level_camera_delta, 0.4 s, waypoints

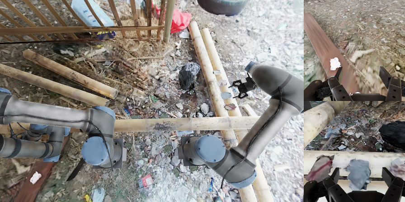R 633 1097 497, -79 59 -16, -20 0 98, 88. L -789 996 51, -63 63 -46, -58 1 81, 75. Camera 1272, 0 93 36, 100 0 0

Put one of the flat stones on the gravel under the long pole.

R500501499500500500500 L489601374495460505499
